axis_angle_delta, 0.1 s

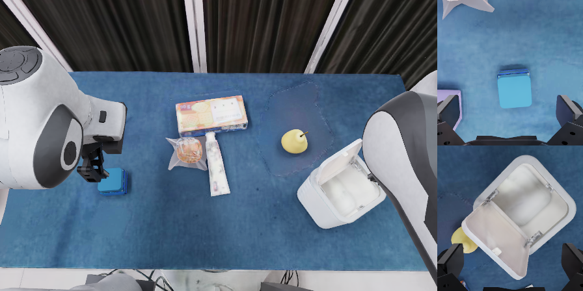R 334 -261 319, 2 0 -100, -99 11 -2, 85. L 315 278 219, 1 -1 -100, -100 -9 -1, 85. Camera 110 11 853, 37 4 -93, 10 -100 0

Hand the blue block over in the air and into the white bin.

right position: -1.1 -0.3 -0.3; rotation: -0.01 0.22 -0.98 3.5
left position: -0.5 2.0 -4.5; rotation: 0.42 0.56 0.71 1.4
